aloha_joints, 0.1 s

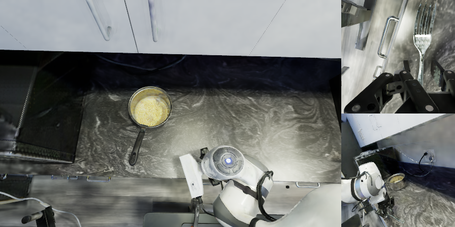R joints -51 23 45 -153 -64 159 126, 369 46 20, -1 -2 -100, 96 29 -1, 36. Camera 338 194 842, 30 0 -95, 0 -100 0
[-0.885, 0.402, 0.793, -2.672, -1.109, 2.775, 2.199, 0.41]

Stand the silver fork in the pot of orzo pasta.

[-0.859, 0.437, 0.761, -2.658, -1.147, 2.798, 2.237, 0.41]
